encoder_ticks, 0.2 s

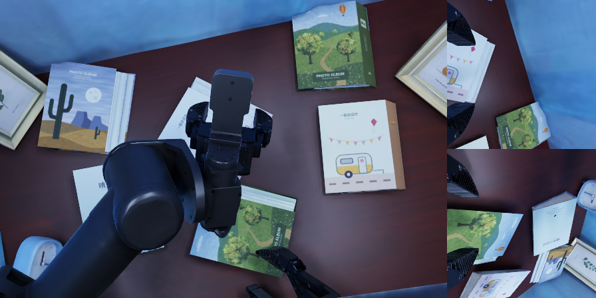R joints 28 -41 63 -115 26 23 -24, 97 -1 73, 62 51 -60, 79 -41 46, 70. L joints -15 25 -48 -121 75 54 67, 360 -15 187, 57 -22 -79, -37 -93 0, 77. Camera 166 45 950, 18 -4 -98, -24 -97 0
2361,1582,2769,745,2342,2312,1775,70,1878,2329,1502,670,2896,2660,2805,77

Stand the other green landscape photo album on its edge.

2316,1628,2763,819,2327,2286,1793,69,1878,2329,1502,670,2896,2660,2805,78
